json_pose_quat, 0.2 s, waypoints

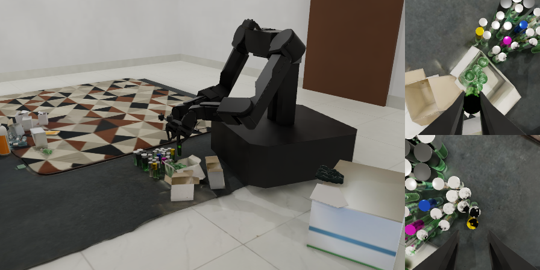R 431 -222 144, 21 -20 -96, -70 -72 -1, 36. L 460 22 210, 36 -21 -91, -53 -85 -2, 18. Camera 954 1681 879, -33 -88 -34, -94 35 0
{"right": {"position": [0.431, -0.222, 0.144], "rotation": [0.052, 0.916, -0.373, 0.136], "gripper": 0.036}, "left": {"position": [0.460, 0.022, 0.210], "rotation": [0.052, 0.938, -0.272, 0.209], "gripper": 0.018}}

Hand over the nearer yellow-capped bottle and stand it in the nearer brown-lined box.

{"right": {"position": [0.425, -0.217, 0.130], "rotation": [0.053, 0.915, -0.382, 0.122], "gripper": 0.037}, "left": {"position": [0.468, 0.049, 0.215], "rotation": [0.049, 0.946, -0.241, 0.212], "gripper": 0.005}}
